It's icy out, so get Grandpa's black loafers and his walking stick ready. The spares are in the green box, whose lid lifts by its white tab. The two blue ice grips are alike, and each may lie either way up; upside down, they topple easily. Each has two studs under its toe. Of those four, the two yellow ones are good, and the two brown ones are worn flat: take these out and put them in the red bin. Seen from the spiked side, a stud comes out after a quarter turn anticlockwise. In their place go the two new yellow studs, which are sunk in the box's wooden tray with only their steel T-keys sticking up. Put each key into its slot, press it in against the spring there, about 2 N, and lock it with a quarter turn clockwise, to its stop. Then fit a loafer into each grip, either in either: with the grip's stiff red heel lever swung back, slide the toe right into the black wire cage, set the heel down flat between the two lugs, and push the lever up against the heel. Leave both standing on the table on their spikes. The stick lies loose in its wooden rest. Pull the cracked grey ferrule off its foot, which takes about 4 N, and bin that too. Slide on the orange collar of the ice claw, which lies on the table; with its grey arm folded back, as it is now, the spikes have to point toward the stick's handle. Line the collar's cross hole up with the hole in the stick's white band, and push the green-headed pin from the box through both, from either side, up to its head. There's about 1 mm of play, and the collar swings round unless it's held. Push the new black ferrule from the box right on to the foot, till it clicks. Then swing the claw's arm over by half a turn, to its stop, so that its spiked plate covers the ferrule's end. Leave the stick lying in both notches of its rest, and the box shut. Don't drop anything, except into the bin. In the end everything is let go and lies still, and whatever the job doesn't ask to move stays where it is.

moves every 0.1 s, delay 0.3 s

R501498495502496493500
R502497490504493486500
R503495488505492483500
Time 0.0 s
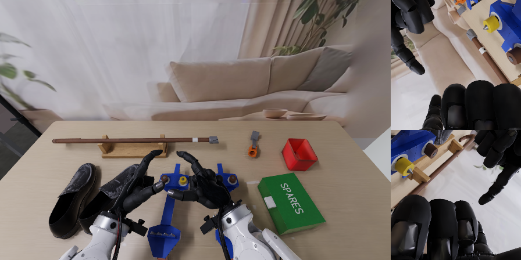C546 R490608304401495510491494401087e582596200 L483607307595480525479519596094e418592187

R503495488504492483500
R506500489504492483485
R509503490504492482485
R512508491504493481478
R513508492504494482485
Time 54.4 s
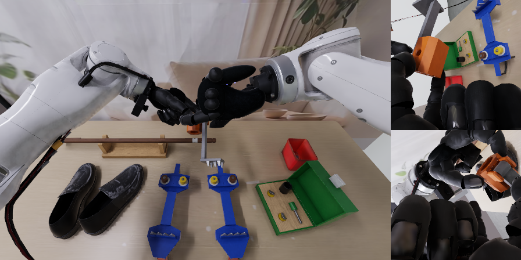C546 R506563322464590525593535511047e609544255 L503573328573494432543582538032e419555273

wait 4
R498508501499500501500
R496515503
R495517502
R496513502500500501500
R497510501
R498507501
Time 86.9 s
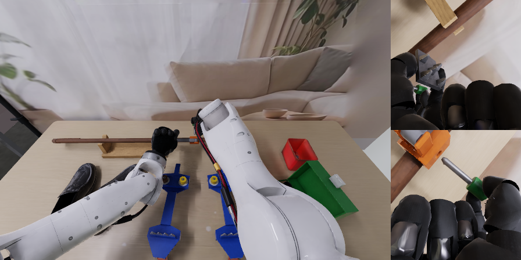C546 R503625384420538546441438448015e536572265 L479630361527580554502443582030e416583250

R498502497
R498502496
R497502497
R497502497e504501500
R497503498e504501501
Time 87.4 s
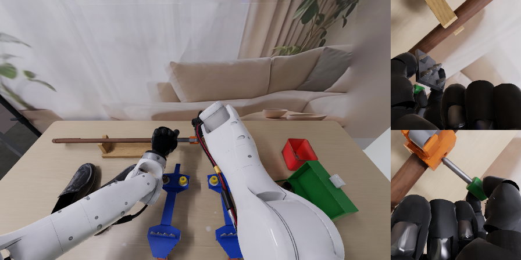C546 R504626383420538546441438448015e536573263 L479630361527580554502443582030e416583250

R500502499
hold
hold
hold
hold
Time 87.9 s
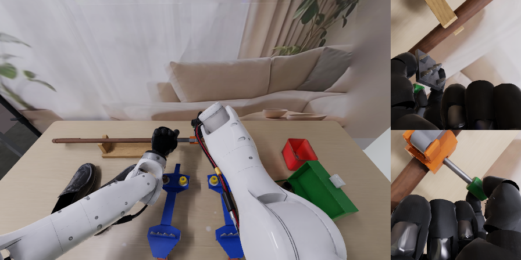C546 R504626382420538546441438448015e537574263 L479630361527580554502443582030e416583250

L500500500500500500521
L500500500500500500521
L500500500500500500510
hold
hold
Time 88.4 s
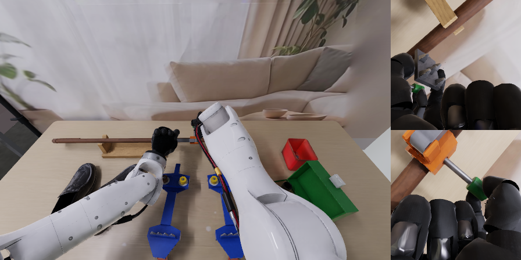C546 R503626382420538546441438448015e537574263 L479630361527580554502443582043e416583250

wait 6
L495484491499499501500
L490469482
L484456490494500503500
L480455500487500505500
L474462512486499506495
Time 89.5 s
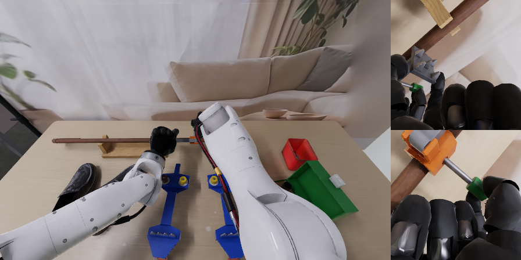C546 R503626382420538546441438448014e537574263 L477624358525581554501444583044e411580250

L470477516486498507495
L478491512491498505489
L476494513491498504489
L471501513486498506489
L473495514491498505489
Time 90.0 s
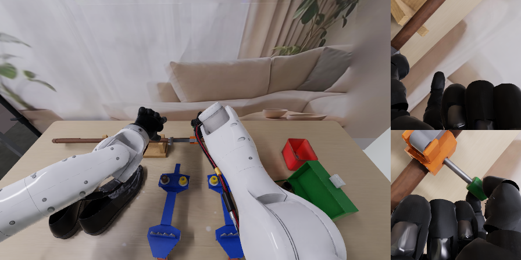C546 R503626382420538546441438448014e537574263 L465612361515593534504465594037e401568254

L477503513491498504489
L477516511488498505490
L478515512490498505492e511499511
L487515508493498504494
L492517504495498502495
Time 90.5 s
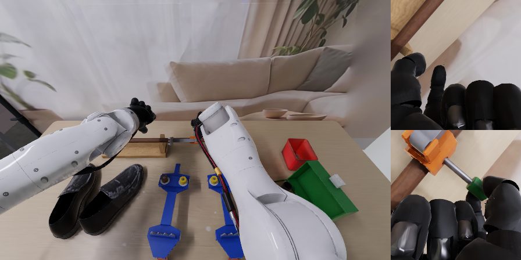C546 R503626382420538546441438448014e537574263 L454616367506599513504487599013e402564258

L495517502496500502500
L495514502497500501500
L497511502
L498509501498500501500
L498509500
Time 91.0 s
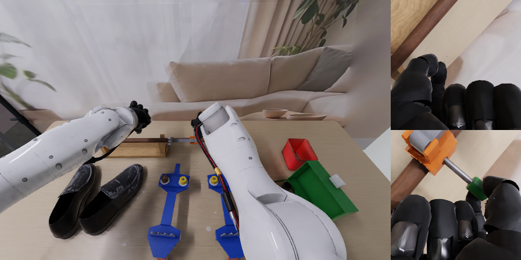C546 R503626382420538546441438448014e537574263 L449622369502600504503495600000e406564261

L498508501498500501500
L498508501
L499508501498500501500
L499505500
hold
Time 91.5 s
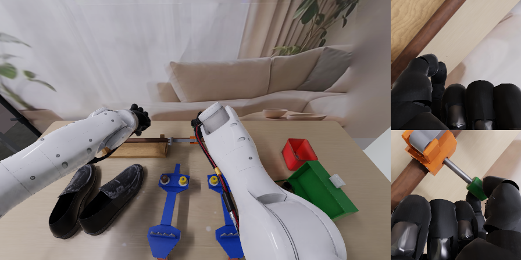C546 R503626382420538546441438448014e537574263 L448627370500600502502498600000e408565262

hold
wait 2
L500509500
L500518499
L500515498
L499514498
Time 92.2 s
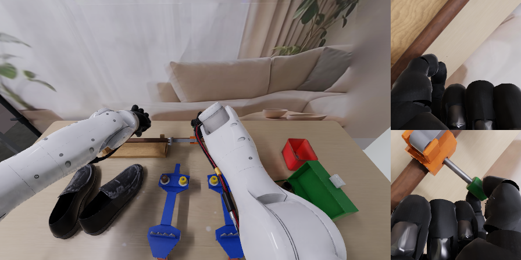C546 R503626382420538546441438448014e537574263 L448629370500600500502500600000e409565263

L500513500
L500512499
L500510497
L499508496499499500500
L499510495
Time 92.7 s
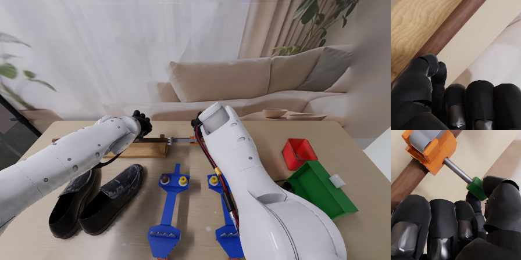C546 R503626382420538546441438448014e537574263 L448636369500600500502500600000e411567263

L498513493497500501500
L497515491497500501500
L495516490497500502500
L494518490496499502500
L494517490496499502500
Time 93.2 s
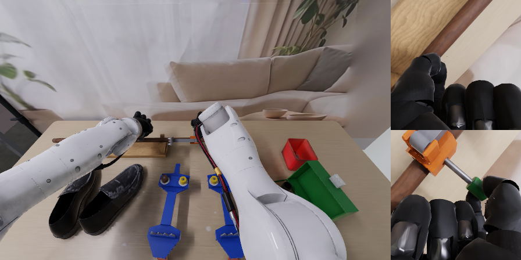C546 R503626382420538546441438448014e537574263 L448636370500600500502500600000e412567263

L493517490496499502500
L493517489496500501500
L493517489496500501500
L493517489496499502500
L493517490496499502500
L493517489496499502500
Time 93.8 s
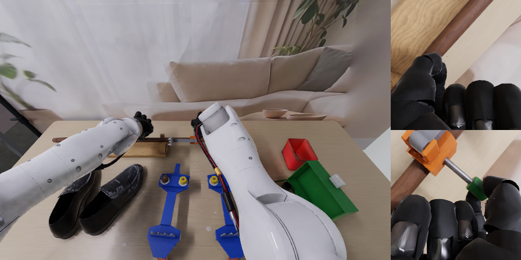C546 R503626382420538546441438448014e537574263 L449636370500600500503500600000e412568263

L493517489496499502500
L493517489496499502500
L497514491497500501500
L501511492
L500512492
L500512492
L500512492
L500512491
L500512491
L500512492
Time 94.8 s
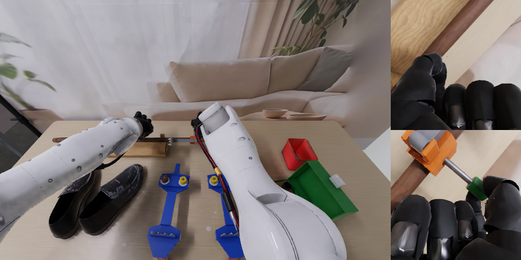C546 R503626382420538546441438448014e537575263 L449636370500600500502500600000e412568263

L500512492
L500512492
R500502499 L500512491
R500503498 L500512492
R500504497 L500512492
R500504496 L500512492
R500505495 L500512491
R500506494 L500512491
R499505494 L500512492
R499505494 L500512492
R499505495e506505497 L500512492
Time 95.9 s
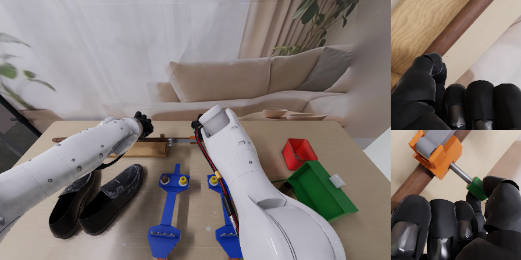C546 R503628380420538546441438448014e537577261 L449636370500600500502500600000e412568263

R499506495e507505498 L500512492
R499506493 L500512492
R499505494 L500512492
R499506494 L500512492
R499506494 L500512492
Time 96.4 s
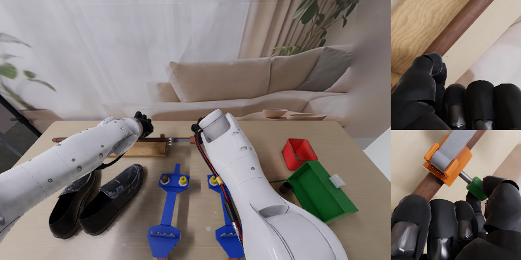C546 R503630378420538546441438448014e538579259 L449636370500600500502500600000e412568263

R499505494 L500512492
R499505495 L500512492
R499505494 L500512492
R499506494 L500512492
R499506494e506504497 L500512491
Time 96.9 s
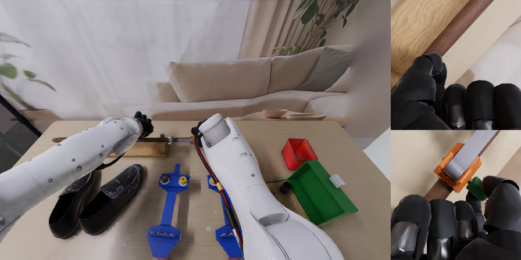C546 R503632376420538546441438448014e539582257 L449636370500600500502500600000e412568263

R499506495e506503499 L500512491
R499506495 L500512492
R499506496 L499512492
R499506496 L499512492
R499506496 L499512492
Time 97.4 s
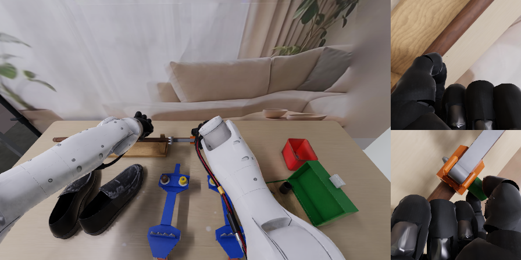C546 R503632375420537546441439447014e540583256 L449636370500600500502500600000e412568263

R499506496 L499512492
R499506496 L499512492
R499505496 L499512492
R499505496498499499519 L499512491
R499505496498499499519 L499512491
R499505497498500500512 L500512492
L500512492
L499512492
R499498501 L499512492
L499512492
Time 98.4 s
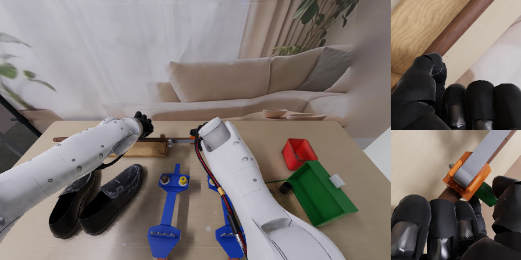C546 R503634374420539545441438448027e540583255 L449636370500600500502500600000e412568263

L499512492
L499512492
L499512492
L499512492
L499512492
L499512492
L499512492
L499512492
R512494493 L499512491
R524488487 L499512492
R526488488502501499500 L499512492
R527481483504504495500 L499512492
R531475475505507492500 L499512492
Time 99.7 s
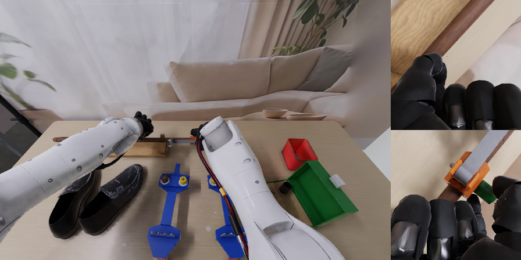C546 R508632371420539545441437449027e542586252 L449636370500600500502500600000e412568263

R530476474506507492500 L499512491
R525482476505506494500 L499512491
R523486477504506494500e498513471 L499512492
R525491477504506494500e494512469 L499512492
R524496475504506496500 L499512492
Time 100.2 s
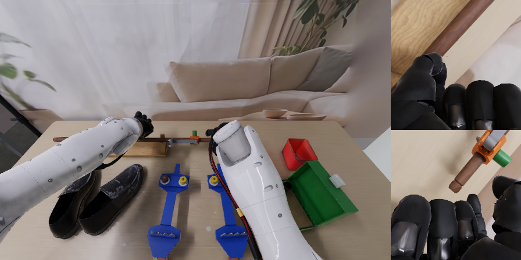C546 R522622361430544556429448453027e549595239 L449636370500600500502500600000e412568263

R528499475503506495500 L499512492
R529499476503505495507 L499512492
R529499476504505495507e490506466 L499512492
R529500476504505495500e482504465 L499512492
R526502474503506497500 L499512492
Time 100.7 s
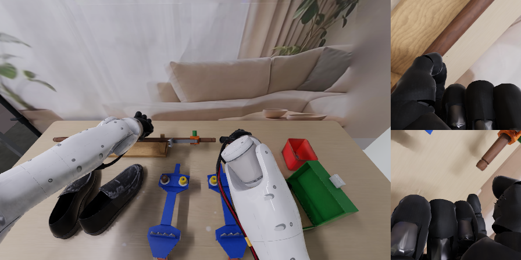C546 R535620349441546566420458457030e548600224 L449636370500600500502500600000e412568263

R529501475503506495500 L499512492
R528500476503505494500 L499512492
R529499476503505494506e488498470 L499512492
R529500475503506495506e484496470 L499512492
R527501475503506496500 L499512492
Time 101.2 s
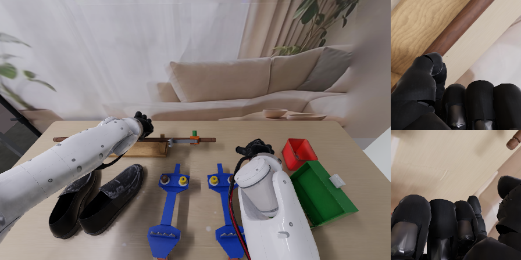C546 R548620338451547573413467463033e545601211 L449636370500600500502500600000e412568263

R529501476503505495500 L499512491
R528500476503505495500 L499512492
R529500475503506495500 L499512492
R527505476503506495506 L499512492
R527509476504506494506 L499512492
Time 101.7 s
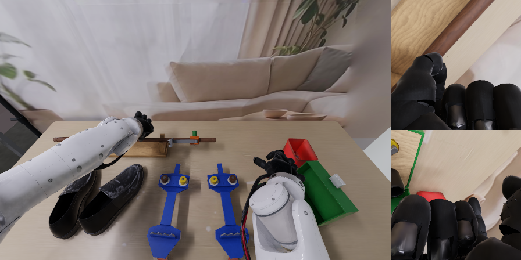C546 R564620325465547581407479471038e541600196 L449636370500600500502500600000e412568263

R526512477503506494500 L499512492
R524520479502506495500 L499512492
R521526481502505495500e506496486 L499512491
R518528482502504495500e510498488 L499512491
R511518489501502496500 L499512492
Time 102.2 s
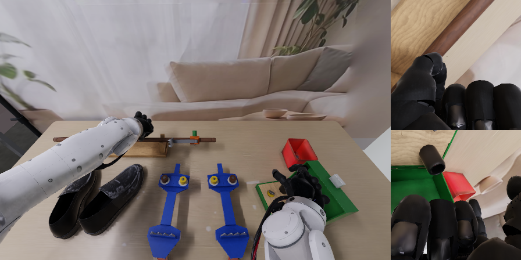C546 R576623315477544587403489480043e540597186 L449636370500600500502500600000e412568263

R507515492500502498500 L499512492
R507514494501502498500 L499512492
R507516493501502498500e508501498 L499512492
R506513494501502498500e510501498 L499512492
R504510495 L499512492
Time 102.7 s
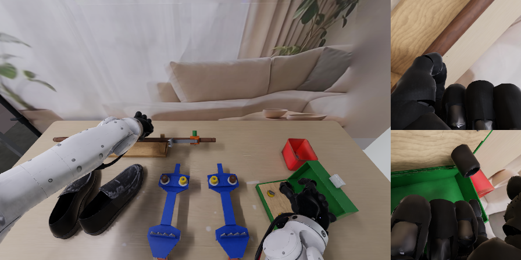C546 R583633308486542590401497486043e541596182 L449636370500600500502500600000e412568263

R501508497500500499500 L499512492
R503507497 L499512492
R503506497501501499500 L499512492
R503506497 L499512492
R502506498500501499500e508501500 L499512492
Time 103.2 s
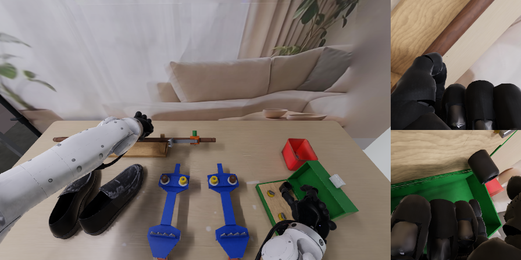C546 R586637306489541590401499489043e543596182 L449636370500600500502500600000e412568263

R502503499e509501499 L499512492
L499512492
R498500501 L499512492
L499512491
L499512492
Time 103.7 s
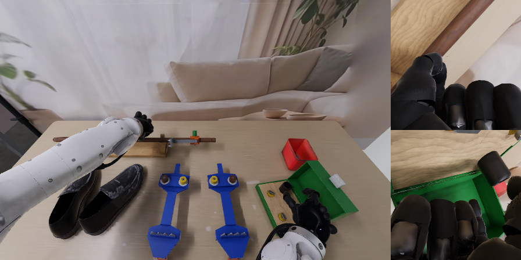C546 R587640305492541591400500491043e545596183 L449636370500600500502500600000e412568263

L499512492
L499512491
L499512492
R499503508 L499512492
R498506515 L499512492
R498507516500499501500 L499512492
R499506512 L499512492
R500505510 L499512492
R501504508 L499512492
R501503507 L499512491
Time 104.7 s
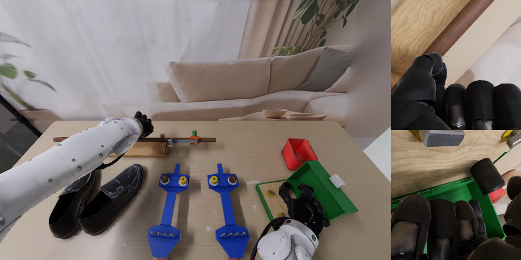C546 R586642311490541591401500489043e545598187 L449636370500600500502500600000e412568263

R501503506 L499512492
R501503506 L499512492
R501503506 L499512492
R501502504500500500460 L499512492
R501501501500500500460 L499512492
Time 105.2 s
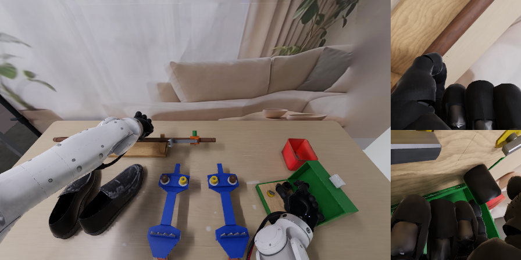C546 R586644314490541591401500489043e546599191 L449636370500600500502500600000e412568263

R501501499500501500476 L499512491
R501501499500501500476 L499512492
R501501499500500501476e505500499 L499512492
Re506500499 L499512492
L499512492
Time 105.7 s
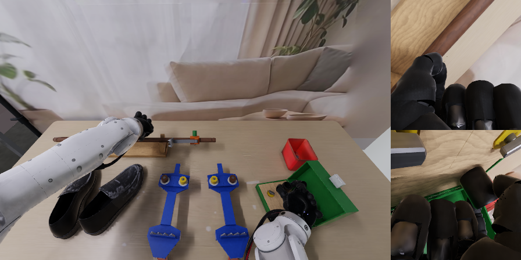C546 R586644315490541591401500490027e546600192 L449636370500600500502500600000e412568263

L499512491
L499512492
L499512492
L499512492
L499512492
L499512492
L499512492
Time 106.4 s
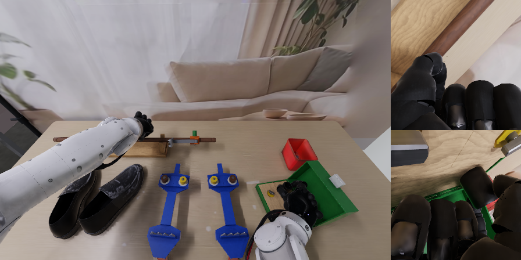C546 R586644315490540591401499490027e547600191 L449636370500600500502500600000e412568263

R500485500 L499512492
R500468500 L499512491
R498463505498496494490 L499512492
R496469508494492489490 L499512492
R494482508492490487490 L499512492
R493489509492490487490 L499512492
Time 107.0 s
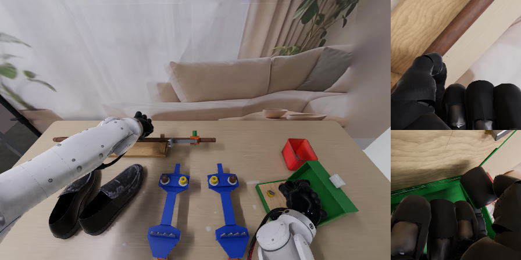C546 R586636315490544589401501488027e550599190 L449636370500600500502500600000e412568263

R493495508491490487490 L499512492
R493494509492489487490 L499512492
R493494510492489487490e516500506 L499512492
R493494510491489487490e510500507 L499512492
R492495511491490488490 L499512492
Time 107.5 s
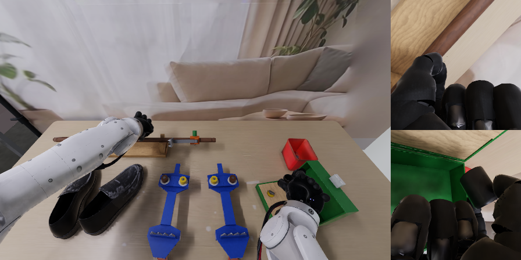C546 R583633318487562577407519469027e563599190 L449636370500600500502500600000e412568263

R491494512492490487490 L499512491
R489495514492489487490 L499512492
R488496515491489487490e508501515 L499512492
R486496517491489487490e503502518 L499512492
R484497518491490488490 L499512492
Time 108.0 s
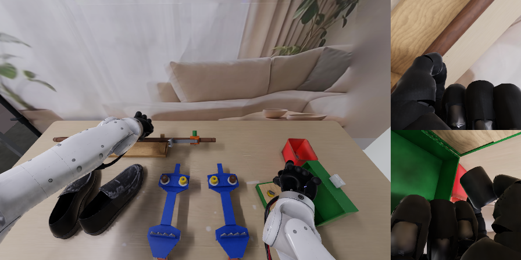C546 R579633322491578562420532448027e572599196 L449636370500600500502500600000e412568263

R482496522491489487490 L499512492
R478496525491489487490 L499512492
R476496528491489487490 L499512492
R474497530491489487490 L499512492
R484496520495494492490 L499512492
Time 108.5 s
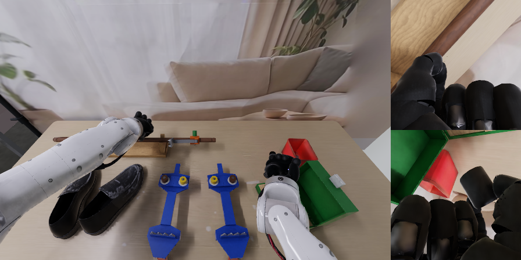C546 R572633331500589545440536429027e576599207 L449636370500600500502500600000e412568263

R483496520495494493490 L499512492
R479498525492491489490 L499512492
R483495520495493492490 L499512492
R483496520495494492490 L499512491
R479498524492492489490 L499512491
